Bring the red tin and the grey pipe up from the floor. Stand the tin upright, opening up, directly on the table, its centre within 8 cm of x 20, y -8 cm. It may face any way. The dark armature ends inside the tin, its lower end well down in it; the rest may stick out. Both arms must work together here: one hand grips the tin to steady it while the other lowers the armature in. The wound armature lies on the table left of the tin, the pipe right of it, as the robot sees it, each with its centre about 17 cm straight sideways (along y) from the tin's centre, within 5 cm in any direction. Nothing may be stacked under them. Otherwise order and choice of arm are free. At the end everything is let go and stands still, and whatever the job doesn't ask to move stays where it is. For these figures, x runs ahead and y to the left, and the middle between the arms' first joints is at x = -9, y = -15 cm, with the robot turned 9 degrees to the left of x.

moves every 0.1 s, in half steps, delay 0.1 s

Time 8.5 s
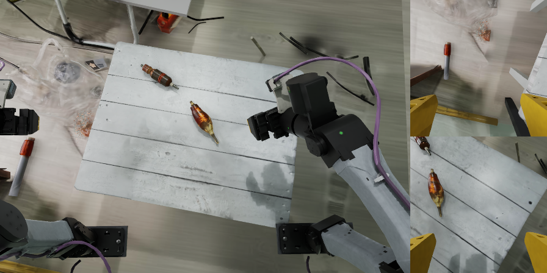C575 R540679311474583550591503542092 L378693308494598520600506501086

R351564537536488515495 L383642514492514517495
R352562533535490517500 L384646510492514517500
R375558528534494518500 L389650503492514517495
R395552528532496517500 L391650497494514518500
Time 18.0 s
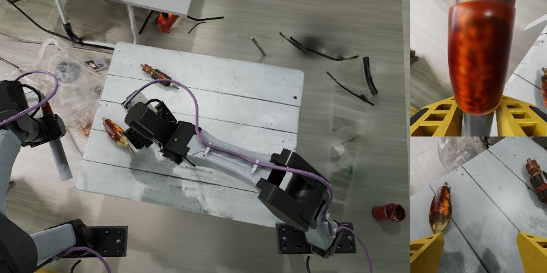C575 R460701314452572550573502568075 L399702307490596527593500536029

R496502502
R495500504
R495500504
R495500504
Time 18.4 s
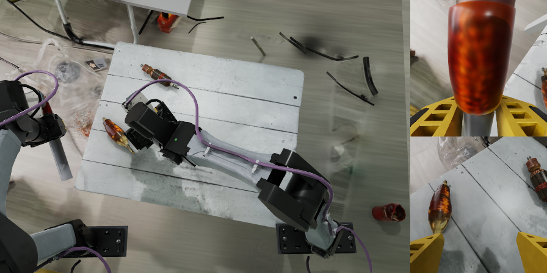C575 R460701314453573550573501568075 L399702307490596527593500536029

R496502502
R499506502
R499506502
R499506502
R510506503 L509500502
R519506505497498500500 L519500505496498499490
R540506508 L540500508492498497490
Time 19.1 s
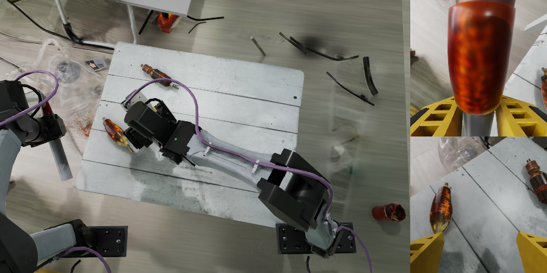C575 R460700314452572550573502568075 L400702307490596527594500535029

R558506509496496499500 L551498509490496497490
R584498509 L572496515486492495490
R593476510499494504500 L586488523485488493490
R617468514500492507500 L612484528484484495490
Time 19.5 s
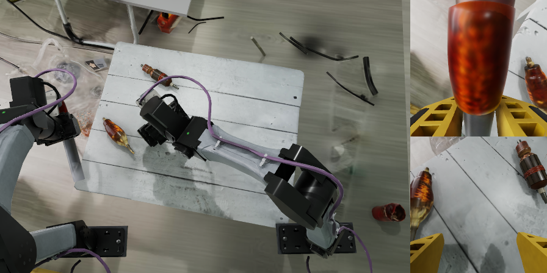C575 R471705317456577546574502567075 L411703307495598521595498532029

R632468518501490508500 L631486527480482497490
R650480514500490507500 L649492519477478500490
R654490509500490507500 L656496511477474500490
R654498499500490507500 L657500502479470501490
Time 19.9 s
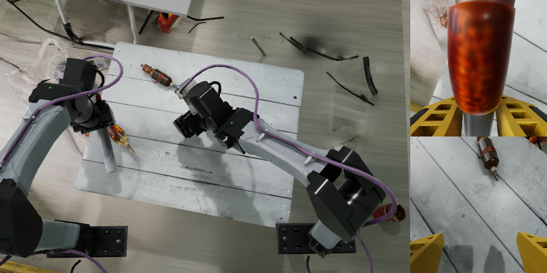C575 R496702322456578545575504566075 L436702313499599512595497531029

R652502493502490507500 L656502496479468501490
R649506486504492508500 L657508489482464501490
R648510485506494509500 L660512481483464502490
R647514479508496509500 L662518473486462502490
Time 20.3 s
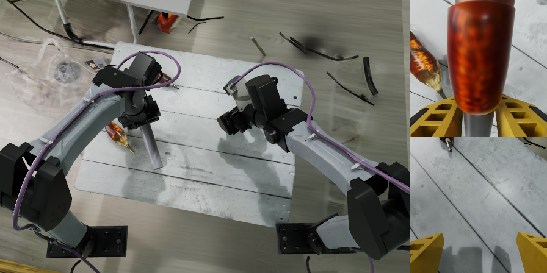C575 R525704323457579545578506563075 L464703314499600504593499538029

R645520475510498510500 L664522467489462501490
R642524465511500509505 L662528463489460501490
R639526463513502510505 L659532460492458501490
R636530458516504509505 L648542462493460502490
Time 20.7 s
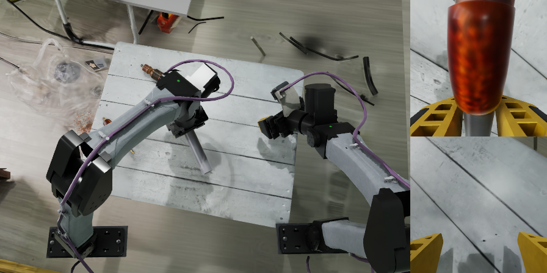C575 R554708321460577549583508555078 L494707310500600501588499547029

R634532454520506510500 L635548462494462505490
R627536446521508509500 L599558470494466505490
R624536444524510508500 L569564475492470507490
R620540438525512507500 L528562483494478508490
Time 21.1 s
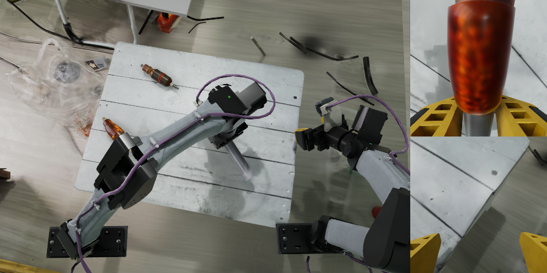C575 R582715314466574559590509542082 L517715304502600501582498558029

R617550433525512507500 L512554494495484506490
R608556421525514507506 L503546500499488504490
R600554418528516503506 L506546502500492503490
R594550413530520500505 L503544500500494503534
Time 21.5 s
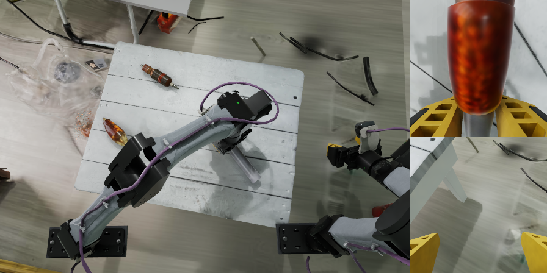C575 R605722305475569568596508527085 L519720303500600499578501563029

R591550411531522499500 L501538498499496504534
R586550407532524497500 L500532497499496504523
R587546406533526493500 L498530496499496504500
R590540405534528488500 L495522494498496506500
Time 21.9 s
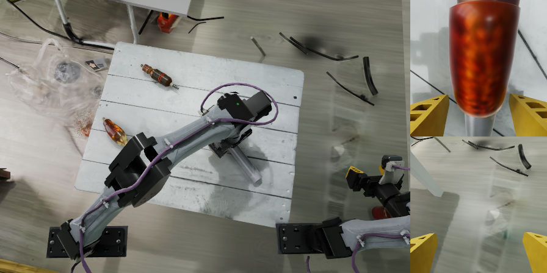C575 R628734285493561579600508503089 L520722304501600500577499564062

R587540400534530486500 L492512491498496506500
R575544396534532486500 L487490490
R567546393535534487500 L484470488496500505500
R559548397535534487500 L470448493498514506500
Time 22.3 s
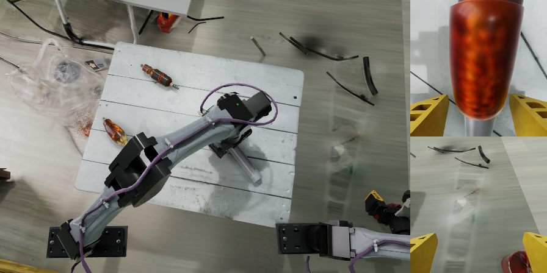C575 R647744265517551584598501480089 L520722304501600500577499564062

R555548401537532485500 L460424497498526506500
R535548424537526488500 L449412514501548506500
R521550443536520490500 L443404529502566504500
R499542479531510496500 L433410555505588504500
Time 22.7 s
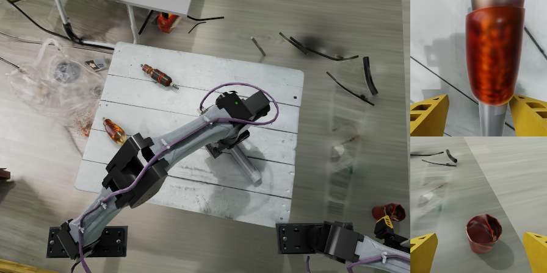C575 R660756245538539584592496460089 L516718302498600498585503553062

R486536502526504499500 L422418569508606506500
R477516517522500501500 L416428577510620507500
R476502522519500502500 L416432577511628509500
R475494519518500503500 L419432579515634507506
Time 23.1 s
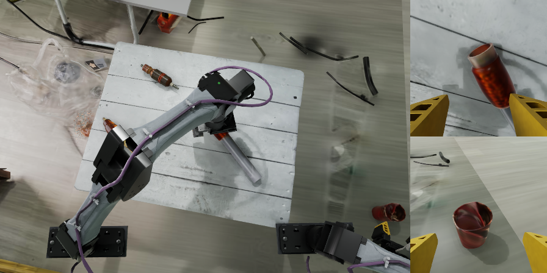C575 R662762241542534584590496457089 L507712312497600499599503510062

R475492519516500505500 L422432582516636505506
R473494519517500508500 L425432581518636503505
R473494519517500508500 L427438583519636502500
R473496519514500508500 L428446584520636500500
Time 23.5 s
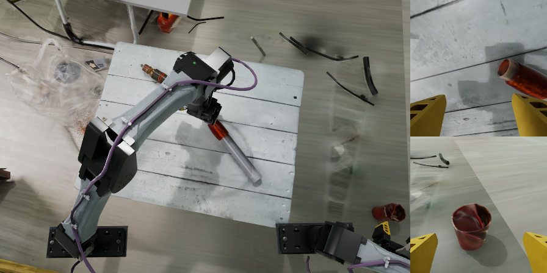C575 R663762242543531585590494457089 L495707323498600503587504451068

R476498515511500509500 L433448585521636499500
R486498509506500505500 L436446584524634495505
R494500505 L441442583526634492505
R496500502 L448436581530634490505
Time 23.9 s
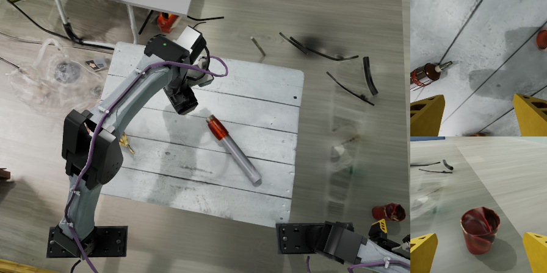C575 R660761243542528586590498457089 L483705334501600507543506410072

L454430580535634487500
L465438572537628488500
L476450565540620488500
L490466553537602491500
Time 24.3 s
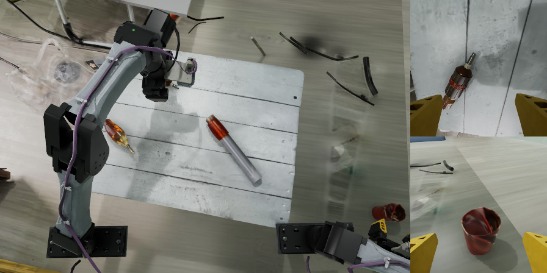C575 R660761244542528586590498457089 L472703344511599510486512402075

L497482540533586493500
L502498527526560492500
L504506521520540493500
L503492520517524491500
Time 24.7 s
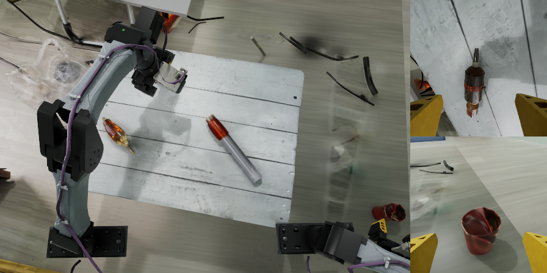C575 R660761244542528586590498457089 L471707348517598513451520415075

L505472524517514491500
L503464522514508491500
L501462518513504493500
L499464514512504491500
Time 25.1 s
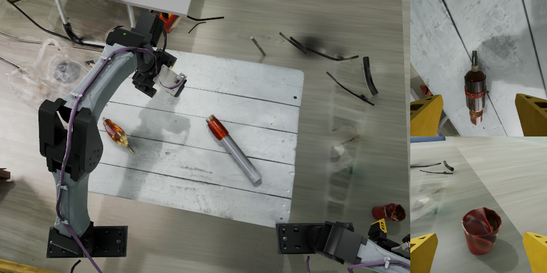C575 R659761244542528586590499457089 L471709348519597514446523419075

L499464514512502491500
L499466512510502493500
L500476507506502495500
L502492501
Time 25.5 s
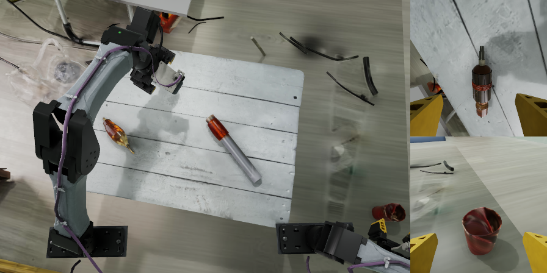C575 R659761244542528587590499457089 L471705350522596519446528421075

L501504498
L501506498
L498506499
L498506499
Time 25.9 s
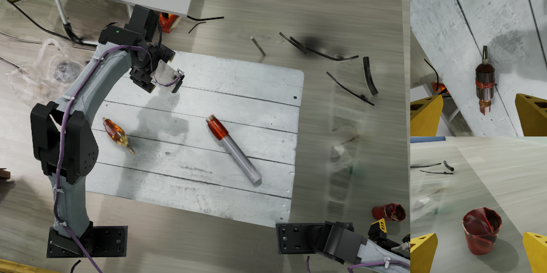C575 R659761244542528586590499457089 L471704351523595520445530422075

L498506499
L498506499
L498506499
L498506499
L498506499
L498506499
R503504502 L500508500498498506500
R504508505 L500512500498498509500
R508514509 L499518502501498516496
R513520513 L498524506501496521500
R519526517494500498500 L496536509501492531494
R526530522487500497500 L501548508501492538500
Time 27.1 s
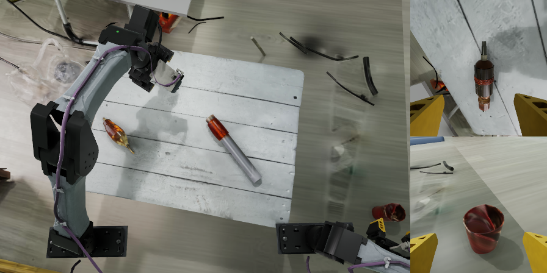C575 R659764244542528586589504455089 L470704351519596521445528421072

R532532527497500490500 L506560509500490540500
R534532528511500483500 L502568504498490542500
R531534526519500479500 L498570503497490533500
R539520525522498474500 L495572504498490526500
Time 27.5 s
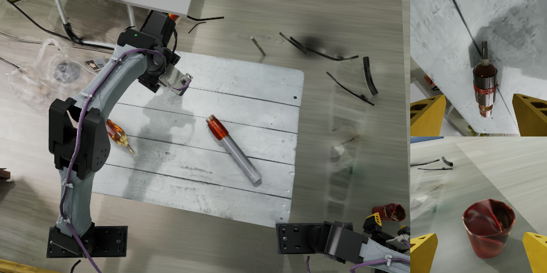C575 R659771249541529586589508455089 L472711353505597523442521421069

R549506522515498471500 L496560505499492517479
R550498523510496470500 L501554506502494514479
R544494521505496474500 L504542505503494510490
R538492519503496477500 L504536501501496508500
